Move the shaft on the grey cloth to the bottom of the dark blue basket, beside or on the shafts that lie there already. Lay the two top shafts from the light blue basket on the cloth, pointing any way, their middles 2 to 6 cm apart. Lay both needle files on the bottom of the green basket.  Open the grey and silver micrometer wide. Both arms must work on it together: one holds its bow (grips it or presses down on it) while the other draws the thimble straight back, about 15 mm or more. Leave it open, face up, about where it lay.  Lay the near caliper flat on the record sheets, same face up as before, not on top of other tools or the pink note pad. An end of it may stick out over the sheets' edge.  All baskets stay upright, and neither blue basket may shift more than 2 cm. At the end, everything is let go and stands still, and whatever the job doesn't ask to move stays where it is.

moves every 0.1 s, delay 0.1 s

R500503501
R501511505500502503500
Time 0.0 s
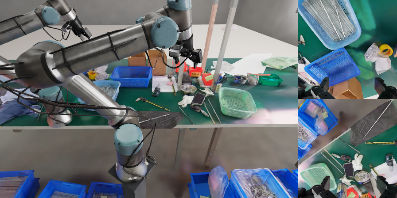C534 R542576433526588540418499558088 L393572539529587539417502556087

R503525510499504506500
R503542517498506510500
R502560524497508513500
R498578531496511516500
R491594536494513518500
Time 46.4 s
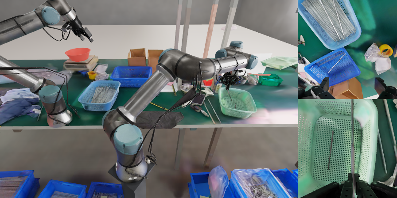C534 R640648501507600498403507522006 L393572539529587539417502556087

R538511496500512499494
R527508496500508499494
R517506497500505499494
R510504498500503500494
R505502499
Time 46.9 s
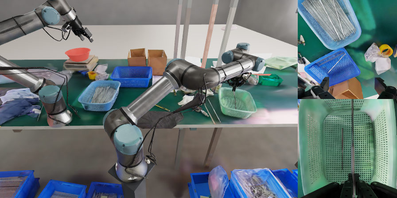C534 R651651500508600497406508533006 L393572539529587539417502556087

R502501499
hold
hold
R501508499
R501525497500499500494
R499547494500498500494
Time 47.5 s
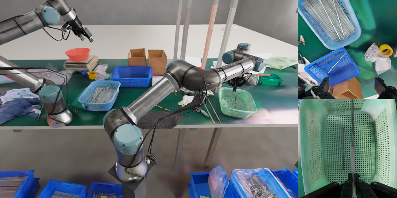C534 R652652500508600497406508534006 L393572539529587539417502556087

R496566490500496500494
R492571488500496499494
R491561488500496499494
R492543491
R495526494
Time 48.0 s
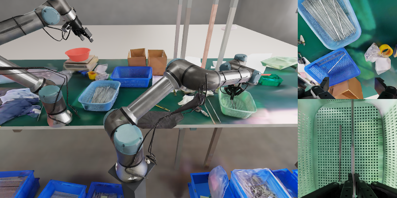C534 R651670498508600497405508531006 L393572539529587539417502556087

R497512496
R499504498
hold
hold
R501498500
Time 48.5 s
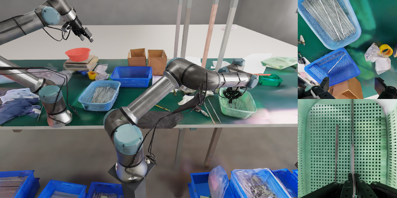C534 R649675496508600497405509530006 L393572539529587539417502556087

R501497500
R501498500
R501498500
R501498500
R501498500
R500498500
R500498500
R500498500
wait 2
R500499500500500500514
R500499500500500500512
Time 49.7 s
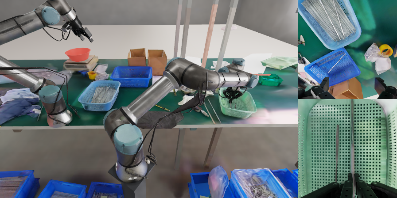C534 R650675496508600497405509530006 L393572539529587539417502556087

R500499500500500500512
R500499500500500500512
R500487500500500500507
R500475499
R492457495
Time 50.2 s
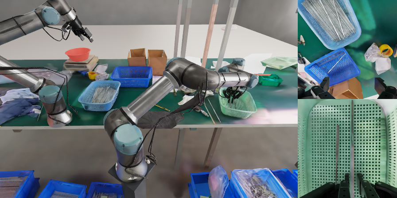C534 R650674496508600497405509530018 L393572539529587539417502556087

R485442492
R471438484
R458439477
R448441472
R442443469
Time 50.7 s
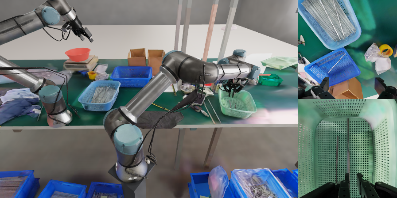C534 R644658493508600497405509530018 L393572539529587539417502556087

R439445467500500500516
R438446467500500500516
R437447467500500500516
R438448467500500500516
R452461475500500500507
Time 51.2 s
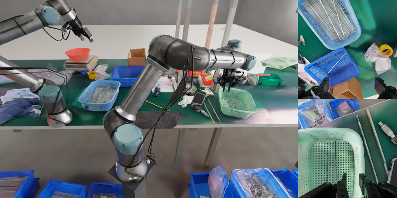C534 R626641483508600497405509530031 L393572539529587539417502556087

R467474483
R481486490
R490494495
R495498498
R498500500
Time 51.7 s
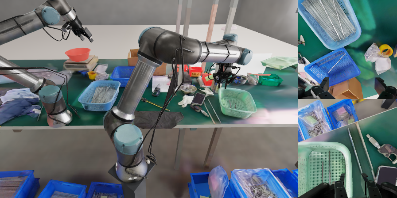C534 R616632478509600497405509530034 L393572539529587539417502556087

hold
hold
R501502501
R501502501
R501502501
R501502501
R501502501
R501502501
R501502501
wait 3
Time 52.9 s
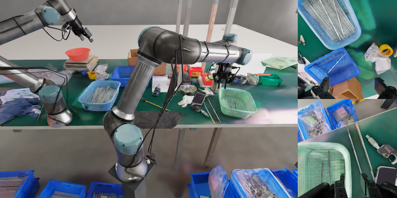C534 R616632478508600497405509530034 L393572539529587539417502556087

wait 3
R499501499501499501500
R496507497501496502500
R493517495502491503500
R488528490504485505500
R483537487506479506500
R478545484508474507500
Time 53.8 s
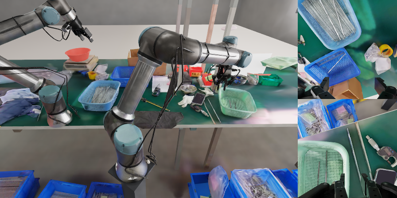C534 R615636477506600499403506524034 L393572539529587539417502556087

R472552481509470507500
R467555479511467507500
R463556478512465506500
R459555478513465505500
R458551479514466504500
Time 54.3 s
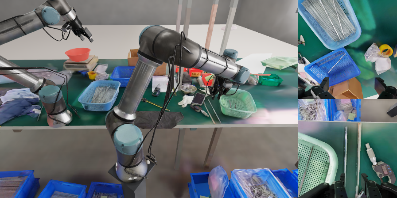C534 R607652472497600509400498493034 L393572539529587539417502556087

R458546480514469502500
R461539483513473501500
R467531486511478500500
R475522489508483500500
R483513493505489500500
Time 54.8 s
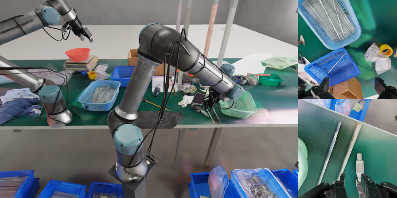C534 R595666467490597521407498463034 L393572539529587539417502556087

R490507495503494500500
R495502497502497500500
R498500498
R499499499
hold
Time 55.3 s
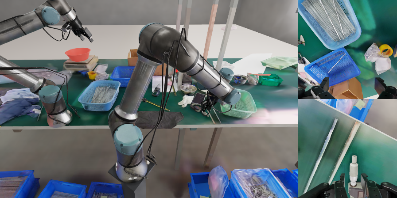C534 R592668465488597523410500456034 L393572539529587539417502556087

hold
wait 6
R500507500
R499518499
R498525498500501500500
R498523498
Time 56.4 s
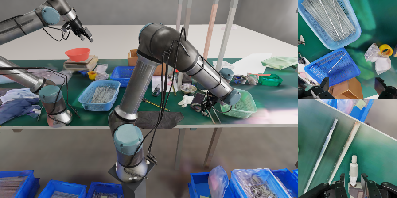C534 R592669465489596524410501456034 L393572539529587539417502556087

R498518498
R499511499
R499507499
R499504500
R499503500
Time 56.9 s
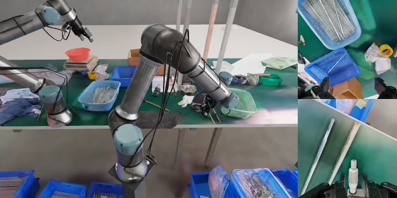C534 R591673465489596524410501457034 L393572539529587539417502556087

R499503500
R499502500
R499502500
R499502500
R500502500
R500502500
R500502500
hold
R500502500499500500466
R500501500499500500466
R500501500500500500466
hold
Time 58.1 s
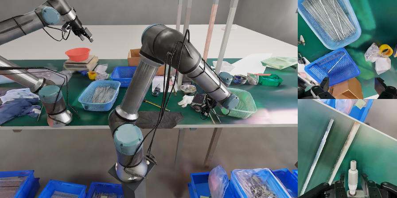C534 R591674465489597524410500457029 L393572539529587539417502556087

R500500500500500500476
R500500500500500500481
R500500500500500500481
R500500500500500500481
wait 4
L504500501
L515498504500503500500
L533496508500507500500
L556494513500511501500
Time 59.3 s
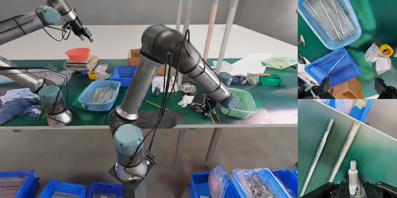C534 R591674465489597523410500457019 L394572539529587539417502556087

L582494517499516501500
L607497519499521501500
L632502519499525501500
L609503514500520501500
L625510510500523501500
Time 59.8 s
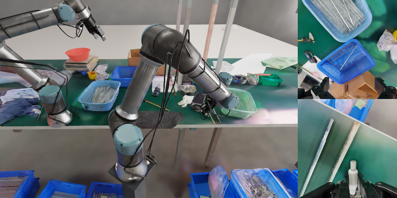C534 R591674465489597523410500457019 L419571544534588533428501570087

L643519505500526500500
L617518502500521500500
L639529495500525500500
L604524494500519500500
L628536486500523500500
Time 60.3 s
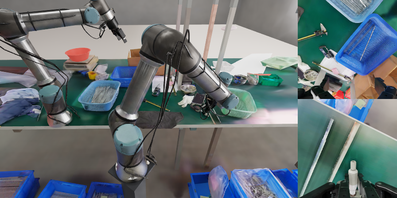C534 R591674465489597523410500457019 L456576546540588524447501585087

L598529487500518500500
L626545477500523500500
L597537480500518500500
L624555468500523500500
L595544473500517500500
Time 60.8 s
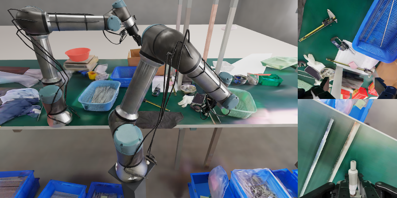C534 R591674465489597523410500457019 L490586541544588515466501594087

L619563459500522500500
L591551466500517500500
L611571451500522499500
L584556460500517499500
L601576444500522499500
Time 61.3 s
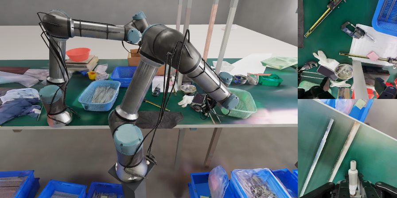C534 R591674465489597523410500457019 L521603530546588506486501599087

L576560456500517499500
L590579440500521499500
L567562453500516499500
L577579438500519499500
L580593427500522498500
